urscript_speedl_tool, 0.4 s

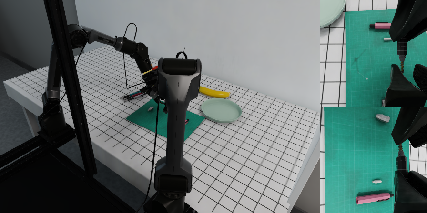R 53 569 845, -10 84 54, 52 -42 75, 13. L 7 568 885, 43 84 -35, -62 0 -78, 25. Camera 668, 1 56 83, 100 -1 0

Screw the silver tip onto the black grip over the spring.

speedl(in_tool([-0.090, 0.108, -0.011, -0.20, -0.29, -0.62]), a=5) # right
rq_move(255) # right
speedl(in_tool([-0.045, 0.011, -0.022, 0.55, 0.03, -0.88]), a=5) # left
rq_move(189) # left
